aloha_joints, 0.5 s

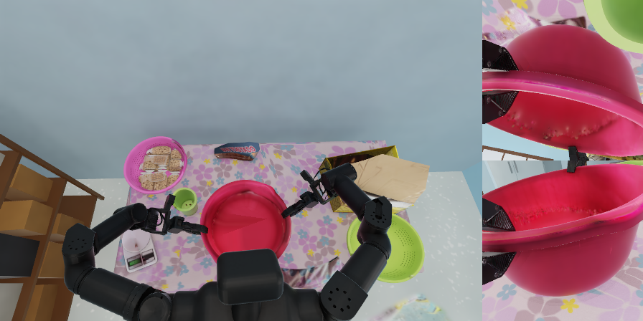R joints -74 -47 93 -67 -82 73 57, 353 -194 178, -37 73 -57, 13 -57 -81, 24. L joints 89 109 55 -96 126 49 -23, 286 189 177, -10 -82 -56, 7 -56 82, 23. Camera 65 -3 1370, 44 1 -90, -1 -100 -2
[1.562, 1.910, 0.954, -1.677, 2.191, 0.850, -0.408, 0.22, -1.300, -0.823, 1.621, -1.165, -1.428, 1.279, 0.998, 0.23]

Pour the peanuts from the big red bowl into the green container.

[1.564, 1.919, 0.951, -1.664, 2.209, 0.853, -0.406, 0.66, -1.304, -0.811, 1.630, -1.152, -1.435, 1.280, 1.012, 0.65]
